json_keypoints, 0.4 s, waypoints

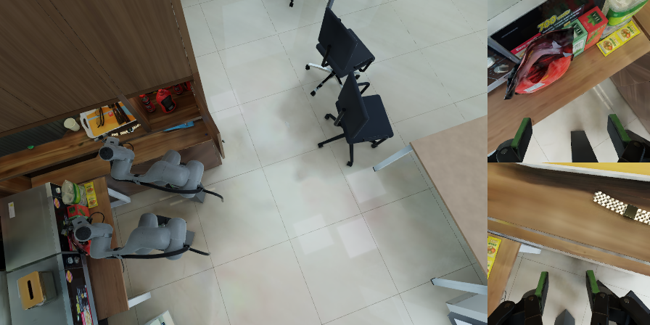R 331 -239 440, 40 -28 -87, -64 -77 -4, 50. L 346 276 390, 47 0 -88, 1 -100 0, 91. Camera -619 173 2121, 6 -29 -95, -98 -21 0
{"right": {"points": [283.8, -204.6, 545.2, 353.6, -211.7, 441.7, 308.8, -265.7, 438.9]}, "left": {"points": [289.7, 275.9, 496.0, 346.5, 220.8, 390.1, 345.8, 331.6, 390.0]}}

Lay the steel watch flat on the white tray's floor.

{"right": {"points": [294.0, -246.1, 574.9, 348.0, -291.7, 471.7, 280.6, -313.8, 470.6]}}
